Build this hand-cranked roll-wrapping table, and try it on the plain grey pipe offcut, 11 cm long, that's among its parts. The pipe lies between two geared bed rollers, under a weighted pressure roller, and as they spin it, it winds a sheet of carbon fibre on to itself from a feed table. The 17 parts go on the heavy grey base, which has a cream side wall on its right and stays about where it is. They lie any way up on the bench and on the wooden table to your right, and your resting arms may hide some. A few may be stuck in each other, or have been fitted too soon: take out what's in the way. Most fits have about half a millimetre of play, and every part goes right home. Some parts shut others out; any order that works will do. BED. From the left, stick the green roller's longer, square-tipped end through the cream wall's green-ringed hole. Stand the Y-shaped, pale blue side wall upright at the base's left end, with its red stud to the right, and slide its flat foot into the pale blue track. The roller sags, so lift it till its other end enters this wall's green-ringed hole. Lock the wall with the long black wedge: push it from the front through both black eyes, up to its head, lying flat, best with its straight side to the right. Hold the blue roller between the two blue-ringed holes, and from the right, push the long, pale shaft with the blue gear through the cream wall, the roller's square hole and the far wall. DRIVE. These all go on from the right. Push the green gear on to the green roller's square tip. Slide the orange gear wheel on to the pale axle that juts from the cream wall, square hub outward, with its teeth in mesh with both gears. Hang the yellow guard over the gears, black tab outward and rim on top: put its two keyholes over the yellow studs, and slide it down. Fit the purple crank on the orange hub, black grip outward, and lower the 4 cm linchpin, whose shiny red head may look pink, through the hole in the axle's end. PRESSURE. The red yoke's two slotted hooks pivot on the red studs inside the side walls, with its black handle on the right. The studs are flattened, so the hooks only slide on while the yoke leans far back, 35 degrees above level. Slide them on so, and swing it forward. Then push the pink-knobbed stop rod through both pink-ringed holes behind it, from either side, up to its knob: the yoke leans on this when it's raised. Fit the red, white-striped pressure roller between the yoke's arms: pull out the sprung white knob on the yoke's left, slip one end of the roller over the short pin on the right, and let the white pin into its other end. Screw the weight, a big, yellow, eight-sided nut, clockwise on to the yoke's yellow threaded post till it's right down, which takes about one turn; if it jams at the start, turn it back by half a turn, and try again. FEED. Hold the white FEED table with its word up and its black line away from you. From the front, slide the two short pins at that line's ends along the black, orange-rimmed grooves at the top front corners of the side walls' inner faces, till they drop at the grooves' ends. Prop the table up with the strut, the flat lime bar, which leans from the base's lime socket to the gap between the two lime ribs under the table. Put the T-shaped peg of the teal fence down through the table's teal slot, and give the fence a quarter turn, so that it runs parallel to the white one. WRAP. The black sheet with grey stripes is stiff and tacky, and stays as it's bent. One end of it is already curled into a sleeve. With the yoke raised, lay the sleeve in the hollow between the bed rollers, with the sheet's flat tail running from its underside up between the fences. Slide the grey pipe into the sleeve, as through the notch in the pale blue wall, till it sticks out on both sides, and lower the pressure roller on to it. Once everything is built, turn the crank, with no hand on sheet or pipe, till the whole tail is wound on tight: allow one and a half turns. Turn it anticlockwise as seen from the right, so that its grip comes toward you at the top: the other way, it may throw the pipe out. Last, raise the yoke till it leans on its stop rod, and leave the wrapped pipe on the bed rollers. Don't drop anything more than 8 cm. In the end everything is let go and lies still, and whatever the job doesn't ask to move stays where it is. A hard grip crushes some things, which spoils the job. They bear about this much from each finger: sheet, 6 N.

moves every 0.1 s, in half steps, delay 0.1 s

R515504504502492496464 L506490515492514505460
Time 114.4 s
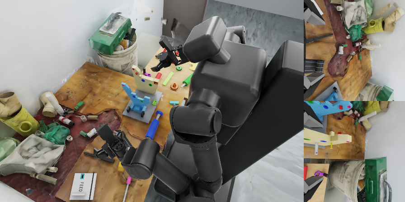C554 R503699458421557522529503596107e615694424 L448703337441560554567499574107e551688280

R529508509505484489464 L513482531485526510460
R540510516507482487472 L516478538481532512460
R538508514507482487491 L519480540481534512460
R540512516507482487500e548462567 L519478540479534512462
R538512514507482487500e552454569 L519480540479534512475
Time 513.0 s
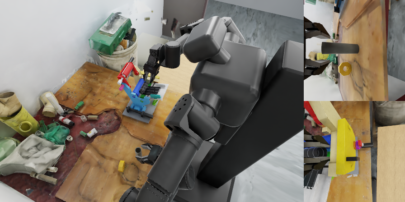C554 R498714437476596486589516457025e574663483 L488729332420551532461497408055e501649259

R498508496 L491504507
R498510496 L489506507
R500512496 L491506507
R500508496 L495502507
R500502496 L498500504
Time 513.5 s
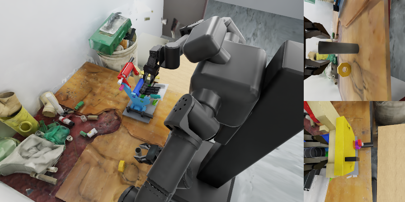C554 R498716437476596486589516457025e574664482 L486730333420551532461497408055e500649259

R498500496
R498500496
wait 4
L500500502500500500491
L500500504500500500491
L500500504500500500460
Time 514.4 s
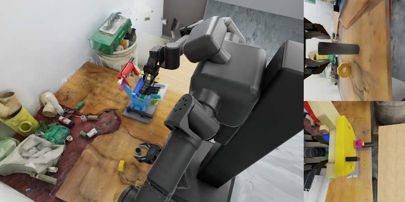C554 R498716436476596486589516457025e574664482 L486730333420551533460498408048e500650260

L500500502500500500460
L500500500498500500465
L500500500498500500469
L500500498500500500469
L500500498500498500469
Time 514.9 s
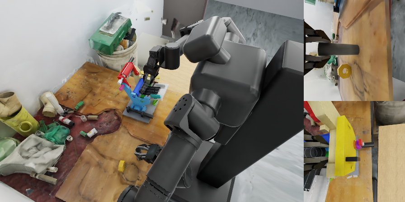C554 R498716436476596486589516457025e574664482 L486730334420551533460497408033e500650260

hold
hold
hold
hold
L500470502502498496490
L498440502505496493490
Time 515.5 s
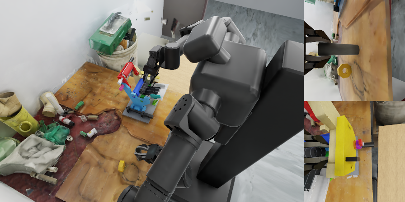C554 R498716436476596486589516457025e574664482 L486728334421552532461498408033e501648259

L496438500506496495490
L492458503511488487490
L489468507515482476490
L487472513519480474490
L485478512521480473490
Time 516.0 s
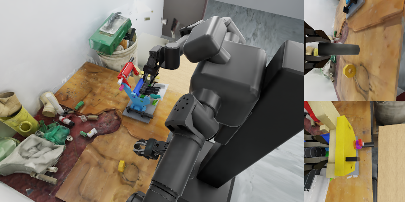C554 R498716436476596486589516457025e574664482 L485718335427561529473513405033e505639253

L485482512521480473490
L485482510519478476490
L485482514519480476490
L485484514519480476490
L483482512519480476490
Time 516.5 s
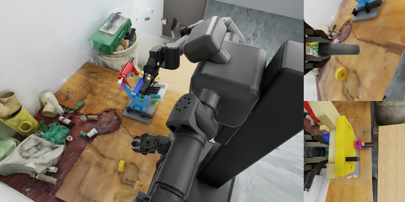C554 R498716436476596486589516457025e574664482 L482716338439574528497534406033e508634251

R500500498 L485482512519480476490
L483480512519480476490
L483482514519480476490
L481480514519480476490
L483480514519480476490
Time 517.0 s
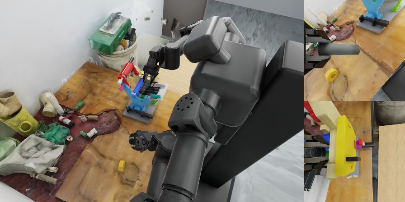C554 R498716436476596486589516457025e573664482 L480714340455583532525546415033e511629249

L480478516520480478490
L482480516520480478490e502484500
L480482518518480478490e498486500
L484484518517480476490
L482484522517480476490
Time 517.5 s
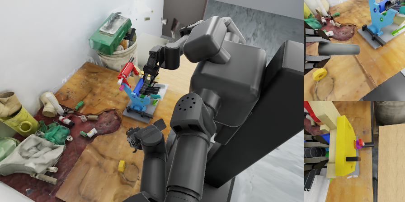C554 R498716436476596486589516457025e573664482 L478711345470587539553549431033e511626249

L478484523515480476490
L481484528515480476490
L482484534513480474490
R500500498 L485488542511478473490
L485488550509478475490
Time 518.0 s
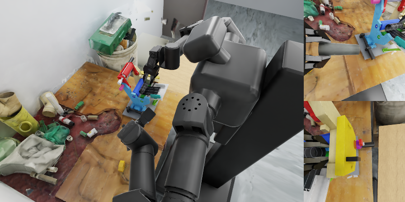C554 R498716436476596486589516457025e573664482 L476709352486588545577538449033e505629253

L491490561504484477490
L494494571498486478490
L494494557498490486490
L497496559495496491490
L503502564490494487490
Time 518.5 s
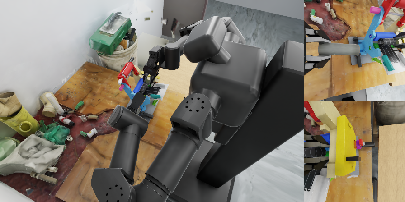C554 R497716436476596486589516457025e573664482 L477709366497591542589521459033e487634267

L503498562493496491490
L499498561491496491490e451532580
L501502560491496489490e453536586
L509500561493496489490
L502500532495496494490
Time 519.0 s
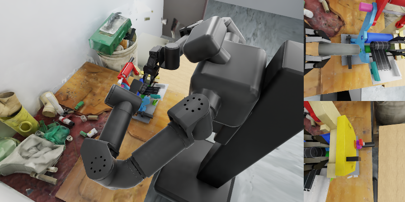C554 R497716436476596486589516457025e573664482 L478709381505594534592508462033e474640286

L499500528498498496490
L501504526495498494490
L503502530495498494490
L500500522495498494490
L500500520e489490525
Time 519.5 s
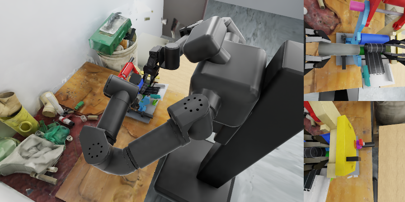C554 R497716436476596486589516457025e573664482 L479710388509595531593503463033e470642296

L500500514498498498490e490486519
L497500512498498498490
L497500510
L499502510498498498490
L499500510
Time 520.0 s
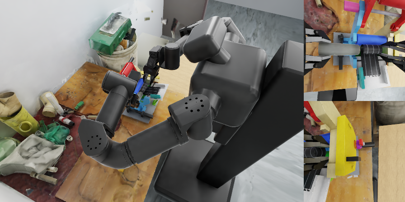C554 R497716436476596486589516457025e573664482 L479710391511595529593500464033e468641301

L499500508498500498490e493482513
Le495482507
L494500501
hold
hold
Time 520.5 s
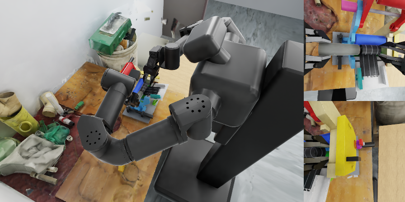C554 R497716436476596486589516457025e573664482 L480710392512595529593499464033e467640303

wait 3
L500506502
L500512504
L502510504
L504510504502500500490
L504510504
L504512502e498492500
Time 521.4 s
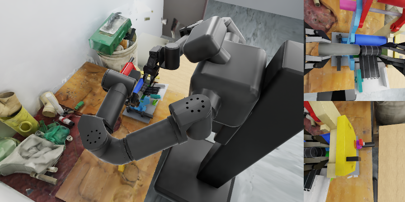C554 R497716436476596486589516457025e573664482 L480712393511595529593500464033e467640304

L504508504e496488502
L501506506
L503504506
hold
hold
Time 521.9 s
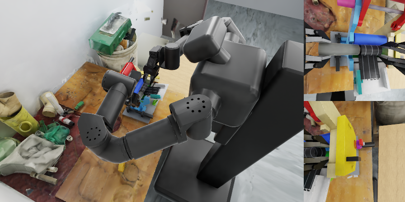C554 R497716436476596486589516457025e573664482 L480713394511595529593500464033e467639305

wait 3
L502500500
L504498502
L504498504
L505498506
L503500506
L503500506
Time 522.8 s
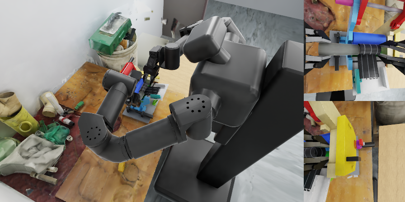C554 R497716436476596486589516457025e573664482 L481713395512595529593500464033e467639306

L502496504502500500490e498486498
L502494504504500498490e499484492
L496494500
L496496498
hold
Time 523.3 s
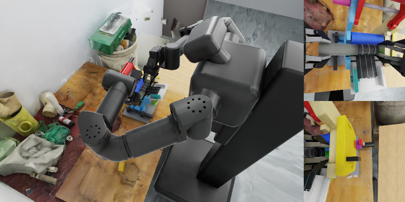C554 R497716436476596486589516457025e573664482 L482713396513594531593499464033e467638305

hold
hold
L498504500508500497490
L498512502515500494490
L502518502517500492490
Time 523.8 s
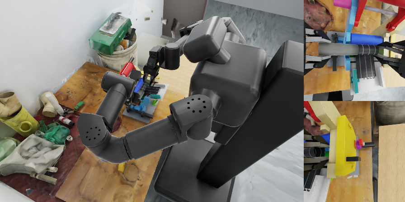C554 R497716436476596486589516457025e573664482 L481713396514592537593500464033e468639302

L504518502515500492490
L506516501513500494490
L506516501509500495490
L506514501506500495490
L504510504504498498490
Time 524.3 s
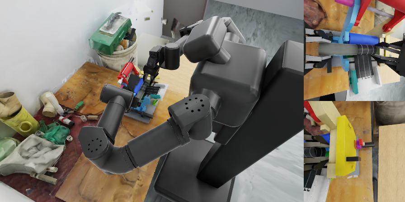C554 R497716436476596486589516457025e573664482 L481717398518587546593500464033e470642296

L505506506
L503502508
L503500512
L504500516
L503498512
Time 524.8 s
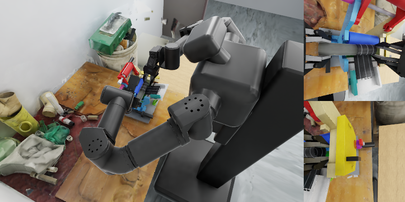C554 R498716436476596486589516457024e573664482 L482718399519587547594499465033e470643296

L503498508
L501496506
L501496506
L501496506
L501496506
L500498504
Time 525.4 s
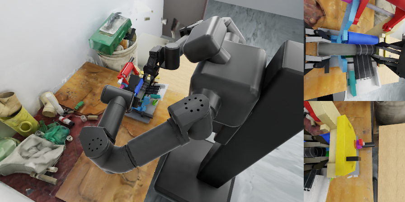C554 R498716436476596486589516457024e573664482 L482718399518586547594499465033e470643297

L502498504
hold
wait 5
L500500496
L499500494
L497500492
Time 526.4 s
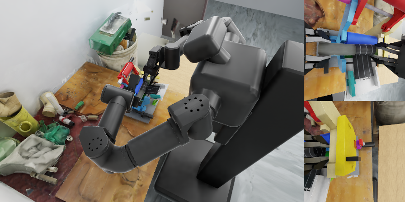C554 R497716436476596486589516457024e573664482 L482718400518586548594500465033e470643297

L497500490
L497500488
L497500490
L497502492
L497502492
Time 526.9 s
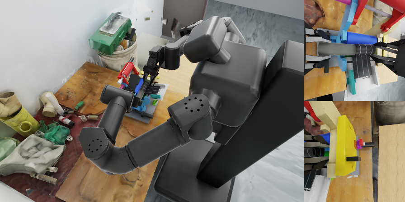C554 R497716436476596486589516457024e573664482 L482717399518586548593500464033e470643296

L497502492
L497502492
L499502494
L500502496
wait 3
R498500500500500498495 L498502500498500500490
R496500500500500498495 L498502500496500502490
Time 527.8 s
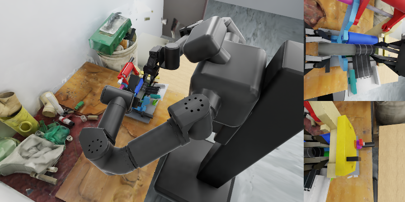C554 R497716436476596486589516457023e573664482 L482717398518586547594499465033e470643296

L500500502494502503490
L500500502494502503490
L502500504
L503502508
L503500510
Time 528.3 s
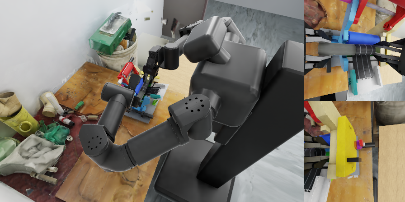C554 R497716436476596486589516457020e572664482 L483717398517588544593500464033e469642298

L503500510
L501500510
L503500510
L503500510
L503502510
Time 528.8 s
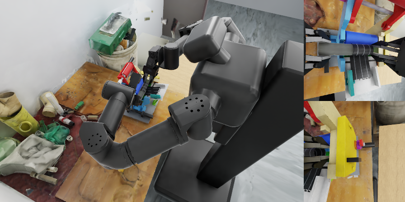C554 R497716436477596486589515457020e572664482 L483717401517588544593500464033e469643300

L503502510
L503500510
L501500508
L500500504
hold
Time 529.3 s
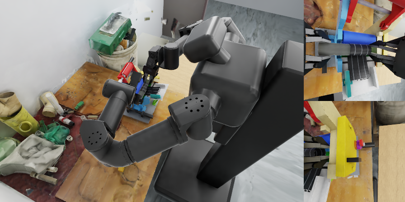C554 R497716436477596486589515457020e572664482 L484717402517588544593500464033e468643302

hold
L503500508
L503502512
L503502510
L503502508
L503502510
